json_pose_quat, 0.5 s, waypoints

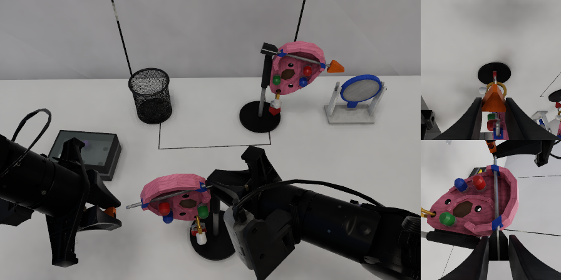R 253 -9 206, 53 78 -33, 23 24 94, 19. L 228 145 176, 12 -45 -89, 99 14 7, 23. Camera 2 0 623, 62 0 -78, -1 -100 -1
{"right": {"position": [0.253, -0.009, 0.206], "rotation": [0.158, 0.260, 0.773, 0.557], "gripper": 0.019}, "left": {"position": [0.228, 0.145, 0.176], "rotation": [0.199, 0.642, 0.729, -0.131], "gripper": 0.023}}

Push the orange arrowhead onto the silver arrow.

{"right": {"gripper": 0.000}, "left": {"position": [0.233, 0.138, 0.183], "rotation": [0.210, 0.624, 0.743, -0.122], "gripper": 0.000}}
